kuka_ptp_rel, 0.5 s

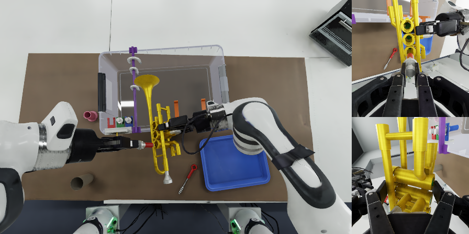R joints -1 10 24 -112 82 107 -19, 489 45 307, -21 96 -19, -14 -22 -97, 76. L joints -6 -19 -11 -112 -44 101 -15, 442 123 416, -1 -64 -77, 14 -76 63, 16. Camera 460 4 891, 13 -1 -99, 1 -100 1

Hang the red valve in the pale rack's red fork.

R: PTP_REL {A1 0.10, A2 0.14, A3 0.01, A4 0.05, A5 0.06, A6 0.19, A7 -0.17}
R: GRIP(36.2)
L: PTP_REL {A1 0.44, A2 1.09, A3 0.36, A4 2.09, A5 2.37, A6 -1.41, A7 -0.75}
L: GRIP(0.0)
